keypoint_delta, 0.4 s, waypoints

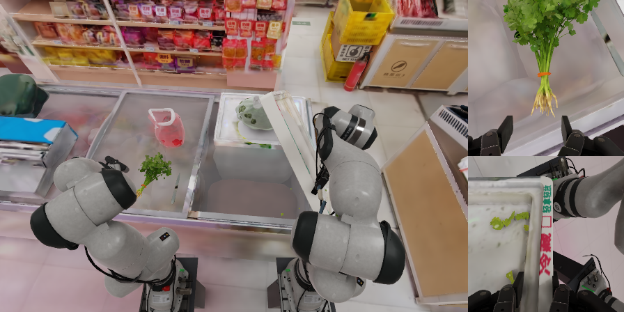R 319 878 419, -34 81 -47, -37 -58 -73, 37. L -551 1087 536, 13 97 23, 87 0 -50, 61. Camera 1255, 0 83 55, 100 1 0

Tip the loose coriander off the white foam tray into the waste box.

R429521481533491473558537525 L500500500504500498497500502
